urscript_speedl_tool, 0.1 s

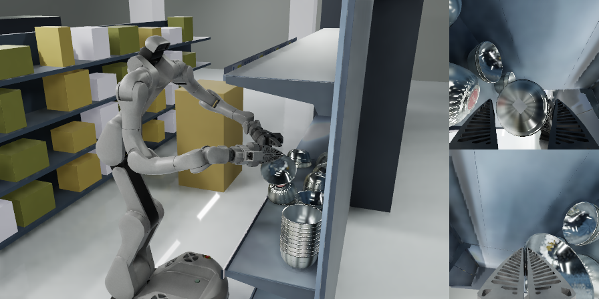R 238 627 1653, 88 17 45, -3 96 -29, 3. L 249 681 1752, 30 16 -94, -2 -99 -17, 119. Base. Camera 898, 0 34 94, 100 0 0

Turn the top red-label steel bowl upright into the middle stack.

speedl(in_tool([0.031, 0.059, -0.088, -0.40, -0.05, -1.04]), a=5) # right
rq_move(255) # right
speedl(in_tool([-0.016, -0.025, -0.095, 0.11, 0.03, 0.22]), a=5) # left
rq_move(0) # left
set_base([0.000, 0.000, 0.00])
